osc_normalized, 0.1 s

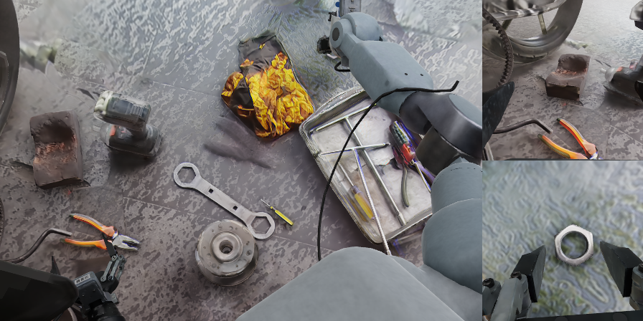R 538 -524 24, 28 -19 -94, -58 -82 -1, 53. L 415 218 233, 96 -12 -27, -13 -99 -1, 101. Camera 102 45 1443, 22 -15 -96, -56 -83 0

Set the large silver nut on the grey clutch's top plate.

[0.000, -0.006, -0.008, -0.008, 0.004, 0.003, -0.03, 0.000, 0.000, 0.000, 0.000, 0.000, 0.000, -1.00]
